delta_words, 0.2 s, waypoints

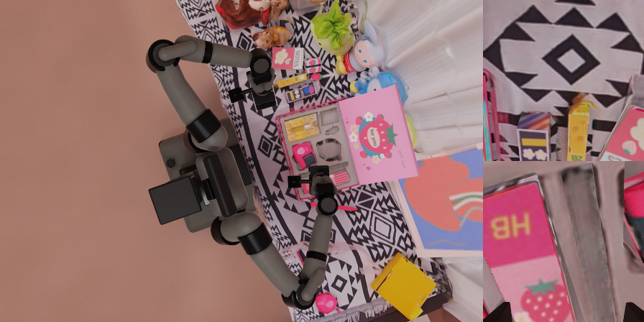R 283 1885 -107, 2 100 1, -4 -1 100, 53. L 78 1799 199, -1 100 0, -29 0 96, 86. Base. Camera 2000, 1 100 -2, 100 -1 0

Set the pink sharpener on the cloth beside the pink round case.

R left 26 up 2 away 49 tipnear 1 cw 42 tipleft 1 open 1 L down 1 tipaway 0 open 1
